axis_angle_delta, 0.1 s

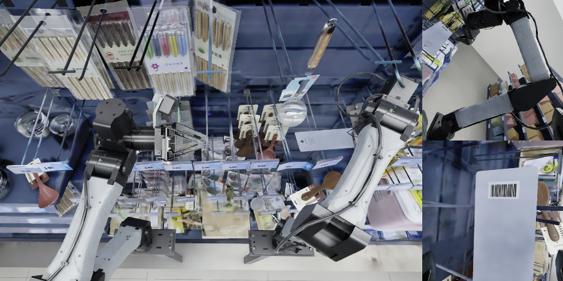R 258 -420 1123, 39 -37 -84, -92 -13 -37, 94. L 168 29 1233, -2 -100 -2, -61 0 79, 98. Camera -102 -6 1707, 49 1 -87, 1 -100 -1

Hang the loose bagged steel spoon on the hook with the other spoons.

right position: -0.6 -0.3 0.3; rotation: -0.03 0.33 -0.94 2.7; gripper: 9.3
left position: -0.3 0.1 0.4; rotation: -0.30 -0.31 -0.90 1.7
